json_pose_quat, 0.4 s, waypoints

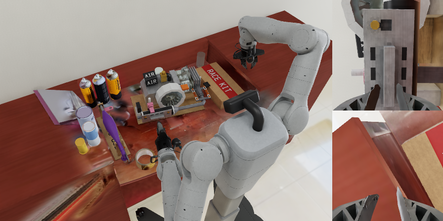R 399 -382 228, -7 -26 -96, 52 82 -26, 24. L 377 166 113, 96 -29 3, 2 -2 -100, 21. Camera -363 525 1178, 57 -31 -76, -48 -88 0
{"right": {"position": [0.399, -0.382, 0.228], "rotation": [0.001, 0.270, 0.953, -0.136], "gripper": 0.024}, "left": {"position": [0.377, 0.166, 0.113], "rotation": [0.426, -0.420, 0.557, -0.576], "gripper": 0.021}}

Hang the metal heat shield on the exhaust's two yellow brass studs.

{"right": {"rotation": [0.001, 0.269, 0.953, -0.136], "gripper": 0.025}, "left": {"position": [0.369, 0.168, 0.123], "rotation": [0.429, -0.415, 0.558, -0.577]}}
